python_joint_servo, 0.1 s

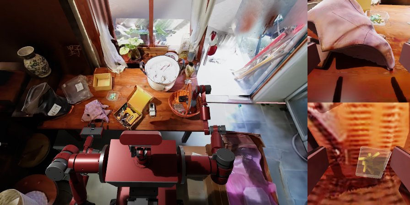R joints 149 -75 -105 -54 21 109 -77, 581 -384 28, 2 -2 -100, 99 -17 3, 72. L joints -51 -93 107 -137 28 32 -18, 392 414 83, 93 -1 -37, 0 -100 3, 92. Camera -160 -45 1350, 51 0 -86, 1 -100 1
right.servo_j([2.595, -1.312, -1.836, -0.947, 0.362, 1.907, -1.346])
right.gripper.move(0.072)
left.servo_j([-0.885, -1.630, 1.868, -2.391, 0.494, 0.553, -0.311])
left.gripper.move(0.092)

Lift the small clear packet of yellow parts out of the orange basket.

right.servo_j([2.597, -1.317, -1.836, -0.938, 0.358, 1.900, -1.339])
